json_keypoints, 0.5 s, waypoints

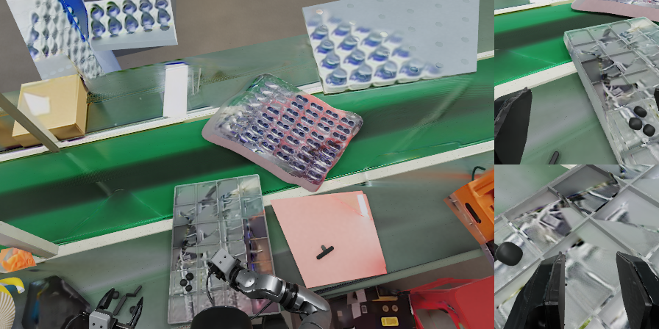R 263 62 90, 54 65 -54, 75 -66 -4, 33. L 161 288 199, 91 -32 -27, -32 -95 4, 80. Camera 63 -43 1138, 45 -2 -90, -7 -100 -1
{"right": {"points": [198.2, -16.0, 154.6, 243.3, 79.1, 91.2, 282.7, 44.3, 88.9]}, "left": {"points": [52.2, 326.3, 231.0, 145.4, 240.9, 200.9, 177.4, 335.3, 197.3]}}

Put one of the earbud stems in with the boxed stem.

{"right": {"points": [220.3, -135.7, 136.9, 317.0, -111.3, 65.3, 310.1, -162.8, 57.7]}, "left": {"points": [52.2, 326.2, 231.1, 145.3, 240.7, 201.1, 177.4, 335.2, 197.5]}}
